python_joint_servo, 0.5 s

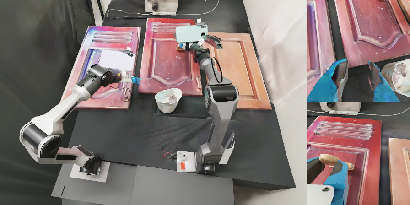R joints 8 112 -87 1 8 136, 638 -219 157, 87 3 -50, 4 -100 1, 25. L joints -28 81 -71 6 46 115, 373 52 168, 55 -34 -76, -30 -93 20, 29. Camera -160 -35 883, 48 0 -88, -1 -100 -1
right.servo_j([0.141, 1.960, -1.511, 0.020, 0.146, 2.376])
right.gripper.move(0.025)
left.servo_j([-0.491, 1.407, -1.237, 0.108, 0.797, 2.009])
left.gripper.move(0.029)

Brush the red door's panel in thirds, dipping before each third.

right.servo_j([0.148, 1.878, -1.408, 0.034, 0.171, 2.371])
right.gripper.move(0.000)
left.gripper.move(0.030)
